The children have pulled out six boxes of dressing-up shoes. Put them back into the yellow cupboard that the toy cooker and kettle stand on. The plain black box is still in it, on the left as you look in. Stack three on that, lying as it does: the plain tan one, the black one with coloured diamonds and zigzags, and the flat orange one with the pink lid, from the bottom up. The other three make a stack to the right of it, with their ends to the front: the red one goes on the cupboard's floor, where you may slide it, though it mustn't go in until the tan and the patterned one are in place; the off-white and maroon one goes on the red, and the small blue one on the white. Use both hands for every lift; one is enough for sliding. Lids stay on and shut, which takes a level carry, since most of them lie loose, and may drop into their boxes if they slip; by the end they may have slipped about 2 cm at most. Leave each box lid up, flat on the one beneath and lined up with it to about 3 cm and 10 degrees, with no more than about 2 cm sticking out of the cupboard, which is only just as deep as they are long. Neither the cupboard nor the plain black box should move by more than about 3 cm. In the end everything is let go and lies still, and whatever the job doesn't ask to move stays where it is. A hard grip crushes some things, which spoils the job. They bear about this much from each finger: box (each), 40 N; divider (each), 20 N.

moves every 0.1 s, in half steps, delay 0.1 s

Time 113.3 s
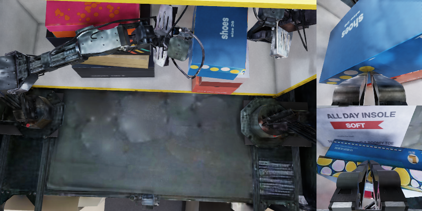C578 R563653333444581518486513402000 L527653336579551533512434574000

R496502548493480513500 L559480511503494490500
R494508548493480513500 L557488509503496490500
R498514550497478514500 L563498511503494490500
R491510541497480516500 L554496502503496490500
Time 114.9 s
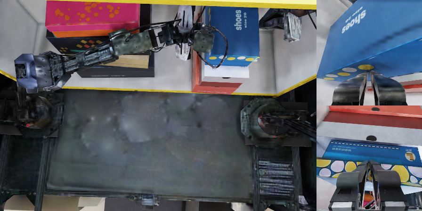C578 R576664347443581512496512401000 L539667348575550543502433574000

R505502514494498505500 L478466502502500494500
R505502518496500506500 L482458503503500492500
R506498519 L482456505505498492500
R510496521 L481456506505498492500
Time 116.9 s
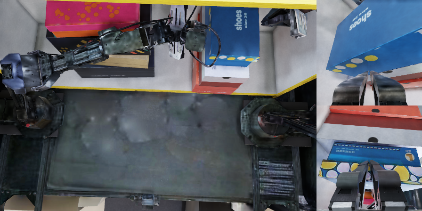C578 R579663348440579509497509400000 L534662347576548543501432574000

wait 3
R502496496500500496500 L494492498
R505494492500500494500 L489484493
R504500476501500484500 L482476478496502498500
R499506464502502474500 L477474464494502498500
R494508449507504466500 L470474447490504499500
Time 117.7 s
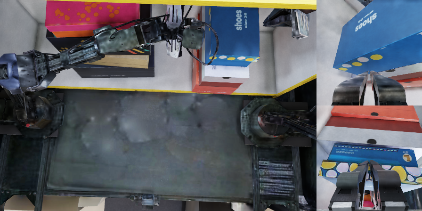C578 R581662346445583510497510401000 L531657346577547543499433574000

R493512441511506463500 L470478431486504499500
R495514457510504473500 L483492440490506501500
R499508462510504481500 L477494440490506501500
R503504460511508483500 L467494439486504501500
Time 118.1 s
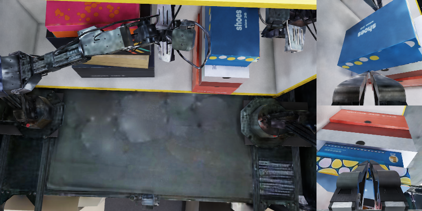C578 R579662338461590517497517402000 L526651339578547540498437578000

R502500452513508483500 L459490432484504501500
R494494451511508491514 L453490432482504501514
R492488455508508501510 L449492434482504501510
R489484457506508504506 L447496437480504500506
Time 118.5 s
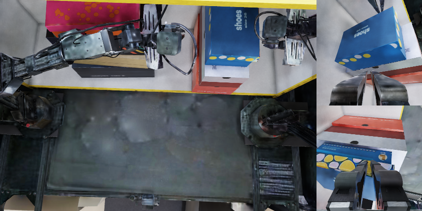C578 R578660329467591526493525404007 L517645330580549535497445583007

R494492471502506502500 L466506453486504501500
R484490473500502506511 L466508455486506501510
R476482470497504512511 L456510450484506503510
R469474465497502516506 L446504445482504503506
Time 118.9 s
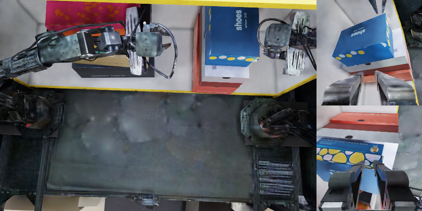C578 R576656323464589529488527404017 L508640323582549530496453588016

R478480474499500512500 L466512455488504503500
R470480477499498512512 L468514455488506503513
R460474475499498516512 L460516451484506503513
R448468472498496520507 L448510446482506503507
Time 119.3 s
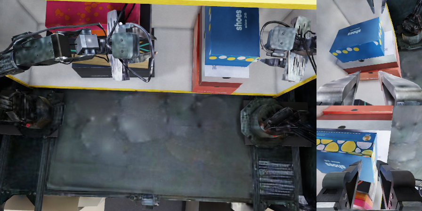C578 R571652317457586528485524404028 L499636317584549525495460592028

R463478481499498514500 L468516455488506505500
R461478481499496516512 L467518457488506505512
R454474476498496520512 L462520455486506505512
R442468469498494524507 L450514448484508503506
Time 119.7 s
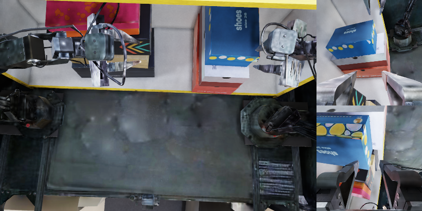C578 R564647313447581526484521404040 L489632311585548520495469595040

R458478476499496516500 L471520460490506505500
R462476477499496516512 L471522460488506505512
R460470473496498522512 L464526455485508507512
R453464464496496526507 L452518452484508505507
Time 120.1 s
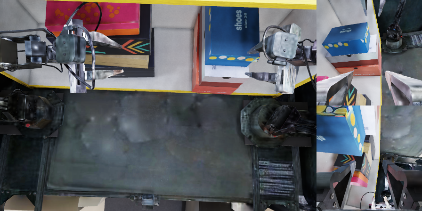C578 R557642307437574523484517403051 L479629305588546515496477597051

R468474477499498518500 L475524464490506505500
R472472476499498518507 L475524464490508505508
R472466474494500524507 L467526459485508507507
R469464465494496528500 L461522457483508507500
